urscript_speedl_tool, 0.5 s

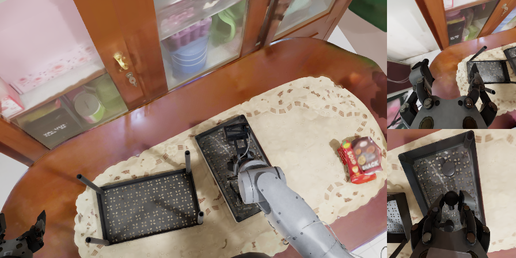R 137 1172 277, -10 87 48, 98 0 20, 33. L -377 919 80, -17 55 82, 98 0 20, 89. Camera 1222, 0 96 30, 100 0 0

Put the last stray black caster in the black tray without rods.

speedl(in_tool([-0.017, 0.000, 0.031, 0.01, 0.01, -0.02]), a=5) # right
rq_move(154) # right
speedl(in_tool([0.000, 0.000, 0.000, 0.00, 0.00, 0.00]), a=5) # left
rq_move(64) # left
